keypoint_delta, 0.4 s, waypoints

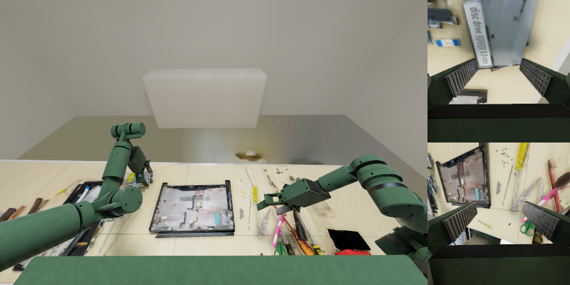R 201 573 248, -45 89 9, 89 45 0, 84. L -380 703 484, 7 100 1, -7 -1 100, 78. Base. Camera 724, -1 66 75, 100 1 0

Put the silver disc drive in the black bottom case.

R500500500496498500504502500 L550469504489502483487500510 B500500500
